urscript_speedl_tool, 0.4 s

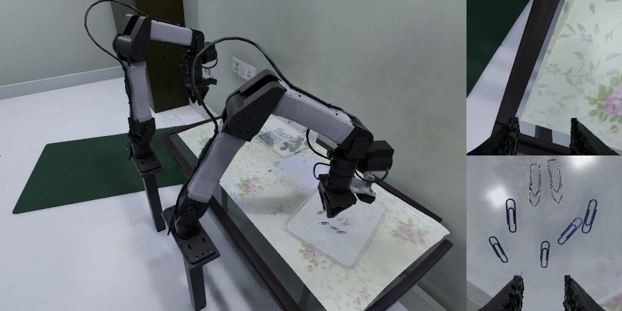R 263 572 524, -1 100 1, 8 1 -100, 28. L -145 506 1057, 0 100 0, 78 0 -62, 36. Camera 631, 0 59 80, 100 0 0

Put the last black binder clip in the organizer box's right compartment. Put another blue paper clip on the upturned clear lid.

speedl(in_tool([-0.149, -0.224, -0.038, -0.01, 0.03, -1.44]), a=5) # right
rq_move(176) # right
speedl(in_tool([0.000, 0.000, 0.000, 0.00, 0.00, 0.00]), a=5) # left
rq_move(159) # left
